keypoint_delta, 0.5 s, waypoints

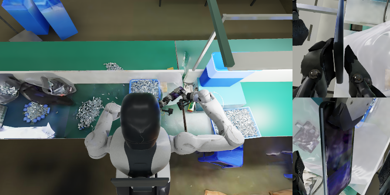R 259 1077 453, -66 67 34, -46 -72 52, 108. L 219 1102 447, 80 -8 59, 14 99 -5, 9. Camera 1319, 0 93 37, 100 0 0

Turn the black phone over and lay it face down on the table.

R500501500502503497498496501 L500499500506477489491521515
